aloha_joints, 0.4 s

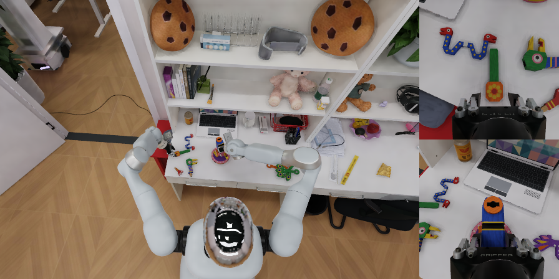R joints 28 64 -85 93 133 -24 43, 587 -26 153, 46 18 -87, 36 -93 -1, 44. L joints -25 -57 119 -50 -73 4 48, 610 299 32, 10 -30 -95, -95 -32 0, 53. Camera -86 42 1442, 49 1 -87, 0 -100 -1
[-0.443, -1.001, 2.085, -0.870, -1.278, 0.071, 0.845, 0.52, 0.494, 1.111, -1.483, 1.630, 2.317, -0.411, 0.748, 0.43]

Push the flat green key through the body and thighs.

[-0.408, -1.018, 2.078, -0.845, -1.286, 0.069, 0.833, 0.51, 0.494, 1.111, -1.483, 1.630, 2.317, -0.411, 0.748, 0.00]
